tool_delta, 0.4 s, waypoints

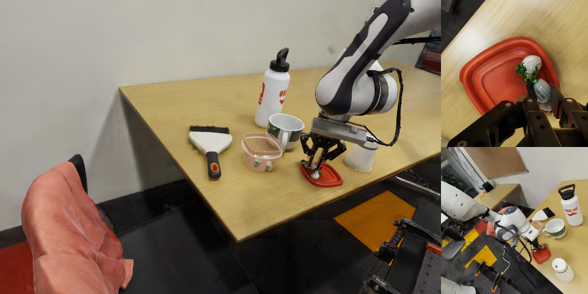R 348 494 730, -2 100 1, -97 -2 25, 20. Camera 534, 7 54 84, 99 -12 0

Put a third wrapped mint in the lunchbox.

R480508448502501500480
